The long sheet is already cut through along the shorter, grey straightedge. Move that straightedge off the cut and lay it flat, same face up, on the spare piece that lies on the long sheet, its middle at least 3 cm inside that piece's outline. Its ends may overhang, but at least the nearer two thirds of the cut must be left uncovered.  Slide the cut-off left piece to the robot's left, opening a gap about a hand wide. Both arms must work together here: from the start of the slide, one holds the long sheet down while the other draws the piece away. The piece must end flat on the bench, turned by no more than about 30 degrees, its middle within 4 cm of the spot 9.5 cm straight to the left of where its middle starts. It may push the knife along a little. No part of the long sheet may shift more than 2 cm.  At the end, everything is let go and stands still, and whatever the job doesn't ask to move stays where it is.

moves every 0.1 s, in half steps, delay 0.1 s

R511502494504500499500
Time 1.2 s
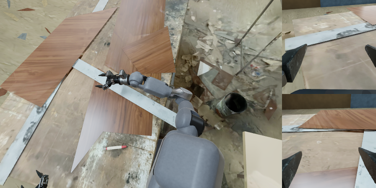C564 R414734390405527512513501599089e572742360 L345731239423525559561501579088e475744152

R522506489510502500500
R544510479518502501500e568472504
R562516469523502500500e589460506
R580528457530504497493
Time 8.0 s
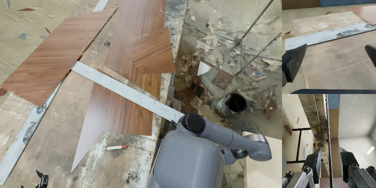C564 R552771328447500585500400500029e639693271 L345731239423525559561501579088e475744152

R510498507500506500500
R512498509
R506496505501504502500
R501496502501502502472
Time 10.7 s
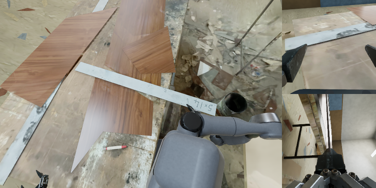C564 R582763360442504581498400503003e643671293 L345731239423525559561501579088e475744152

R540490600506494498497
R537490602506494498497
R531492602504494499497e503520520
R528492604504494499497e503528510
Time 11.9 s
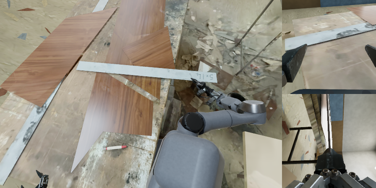C564 R598764421430504571496400502003e641687317 L345731239423525559561501579088e475744152

R512496606504494502497
R512498603504496502497
R510512573505498504497
R506524545505500504497
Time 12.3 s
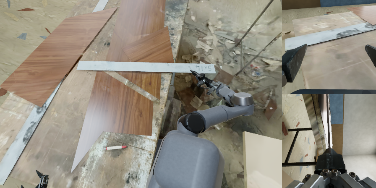C564 R599766439427503568497400501003e637696329 L345731239423525559561501579088e475744152

R504524519502500506497
R506512511
R504510505
R502508503
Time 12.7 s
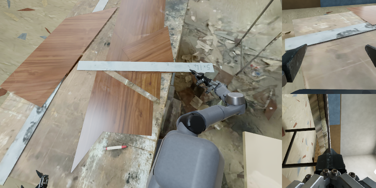C564 R600770442427500568500400500003e634704332 L345731239423525559561501579088e475744152

R504504502
R504502502
hold
hold
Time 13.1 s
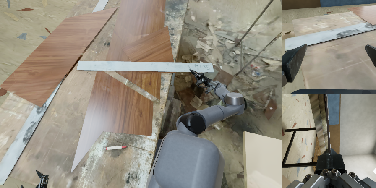C564 R600770442427500568500400500003e634705333 L345731239423525559561501579088e475744152

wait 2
R503502500500500500528
R502500499500500500528
R500500500500500500522
R499498498500500500507
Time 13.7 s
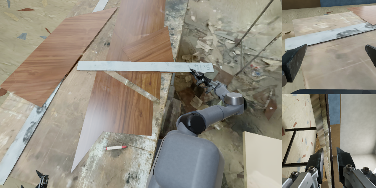C564 R600771442427500568500400500028e634705333 L345731239423525559561501579088e475744152

hold
hold
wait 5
R501500492 L504502502497504500500
R501500482 L511506504496508498500
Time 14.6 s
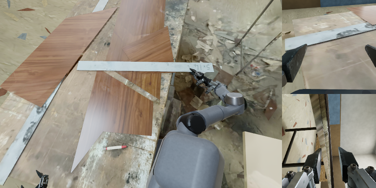C564 R600770442427500568500400500029e634704332 L345731239423525559561501579088e475743151

R502500463 L518510507490514497500
R503500450 L524516509488520497500e485436444
R501488434497500500500 L530518510485524496500e480420437
R496474425495498496500 L533526510481528494500
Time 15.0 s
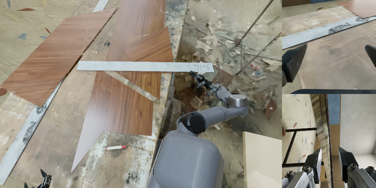C564 R600770432427500569500400500029e637697326 L350734241433532567572506569088e473734144

R482442433489496488500 L536526515480530493494
R469414448484494482500 L533524510481528494494
R433412458480490477500 L534522512481528494493e472438479
R407430462478490474500 L534524512481530494500e469440486
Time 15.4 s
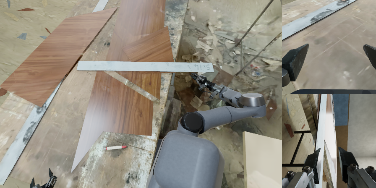C564 R597759423427513567490401508029e641677320 L358738245449543574584510553083e469724139

R378458471480488473493e480386480 L533522510481530494500
R367478480482486473493e493442460 L533522510481528494500
R363478490483486478490 L534520512482528496500
R362480493483488478494 L532520513482528496500
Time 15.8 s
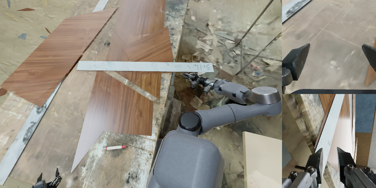C564 R571753418428541557467409524022e638656316 L367744248470557577595512528080e461715139

R362486493485486476491e503508498 L534520515481530494493e462472519
R360484490485486476494e502518519 L535518516482530493494e461474524
R359482496486486478492 L532520513482530496493
R354484492486484478495 L534522515484530495500
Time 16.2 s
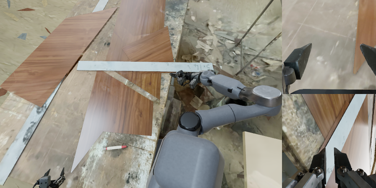C564 R550753417434559547450419532014e637656318 L374748250487567574599511508075e455711143

R361492492484486475494e478532591 L535522516482530493500
R361492492485486476500e471548604 L535524516481528494500
R368506494487486480500 L537532520482530496500
R379526496488488481500 L542542519484530495500e465474534
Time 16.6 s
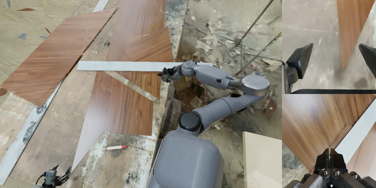C564 R524754415444576533434435537004e632662337 L382753253506576565599506484072e448709150

R418546497491492484496e451560594 L536548515486522495495e474476525
R442552496494492489500e462566566 L529550508488516497495
R463544500495496494500 L520544507493510498500
R476536501 L513534508496506498500
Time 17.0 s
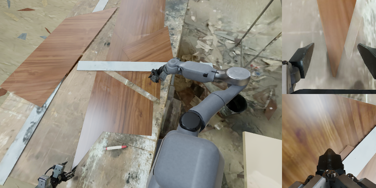C564 R509762414451583525425445537000e623671354 L389762256517581556595501469068e443706155

R488526501e492536513 L507524502e496486498
R494520499498500497500e499542506 L505518504e498480494
R493508500 L500508497
R494500502
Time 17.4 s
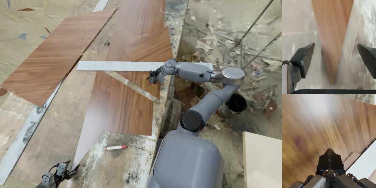C564 R507767414453585524424447537000e621676357 L391767257519582555595500468067e442705156

hold
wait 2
R501506502 L499508506
R501512502 L498516511
R500516500 L501522512500502500493
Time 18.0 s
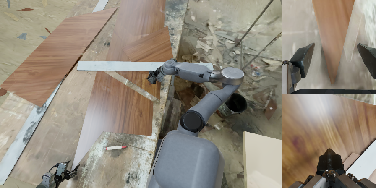C564 R507768415452585524424447537000e621677357 L390767257518582555595501468067e442705156

R499518498e502528499 L503524510500502500493
R500518500e503530498 L499522506500502500495e495492504
R496510501 L501516504e494486502
R498510501 L500512500
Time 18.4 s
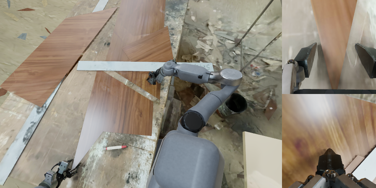C564 R506771414453585524424447537000e621680358 L391772259519582555594501466061e441705157

R500512500 L500510500
R500514500 L500512500
R501514502 L500512500
R503512500 L500512500
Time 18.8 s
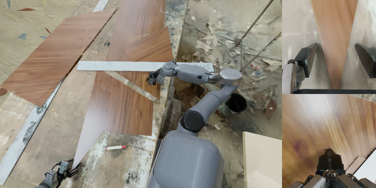C564 R506772415452584524424446537000e620681358 L391772259519581555594501466061e441704157

R506510498 L500510500e497492500
R506510498e502508499 L500510500e497492500
R506510498 L501512494
R506510495 L501512494
